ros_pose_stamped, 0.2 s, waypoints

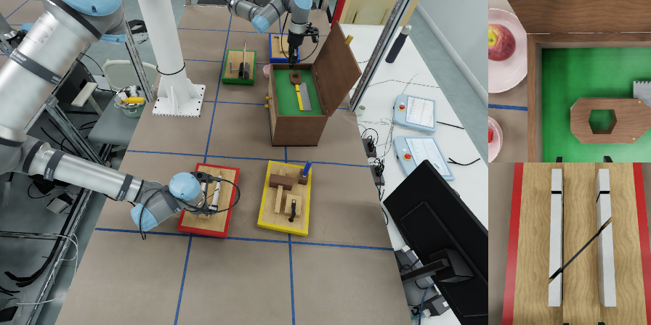R 248 -747 110, 2 18 -98, 100 -10 0, 30. L 601 24 252, 0 3 -100, 6 -100 -3, 42. Camera 415 -1131 1006, -2 57 -82, 100 5 1
right_pose: {position: {x: 0.2477, y: -0.7467, z: 0.1101}, orientation: {x: -0.738, y: -0.669, z: -0.068, w: 0.061}}
right_gripper: {position: 0.0301}
left_pose: {position: {x: 0.6009, y: 0.0236, z: 0.2523}, orientation: {x: -0.999, y: -0.030, z: 0.000, w: 0.014}}
left_gripper: {position: 0.0415}

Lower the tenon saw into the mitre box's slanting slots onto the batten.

right_pose: {position: {x: 0.2478, y: -0.7469, z: 0.1102}, orientation: {x: -0.737, y: -0.669, z: -0.068, w: 0.061}}
right_gripper: {position: 0.0297}
left_pose: {position: {x: 0.6055, y: 0.0243, z: 0.2491}, orientation: {x: -0.999, y: -0.030, z: -0.001, w: 0.015}}
left_gripper: {position: 0.0416}
